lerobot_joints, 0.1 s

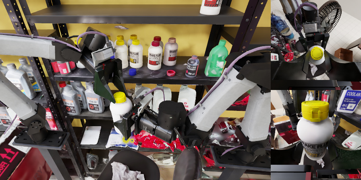R joints 100 102 37 65 39 -1, 29 49 33, 48 88 -1, 88 -48 3, 74. L joints -61 72 57 -21 60 33, 31 57 132, -57 -77 -29, -80 60 -1, 47. Camera -381 -48 460, 80 10 -59, 12 -99 -1
{"right_j1.pos": 99.8, "right_j2.pos": 101.9, "right_j3.pos": 36.5, "right_j4.pos": 64.5, "right_j5.pos": 38.6, "right_j6.pos": -0.8, "right_grip.pos": 85, "left_j1.pos": -61.3, "left_j2.pos": 72.3, "left_j3.pos": 57.3, "left_j4.pos": -21.1, "left_j5.pos": 60.2, "left_j6.pos": 32.9, "left_grip.pos": 54}

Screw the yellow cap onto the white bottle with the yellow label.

{"right_j1.pos": 96.4, "right_j2.pos": 97.8, "right_j3.pos": 32.4, "right_j4.pos": 65.6, "right_j5.pos": 25.2, "right_j6.pos": -0.1, "right_grip.pos": 38, "left_j1.pos": -60.4, "left_j2.pos": 77.5, "left_j3.pos": 64.7, "left_j4.pos": -33.6, "left_j5.pos": 67.7, "left_j6.pos": 48.0, "left_grip.pos": 48}
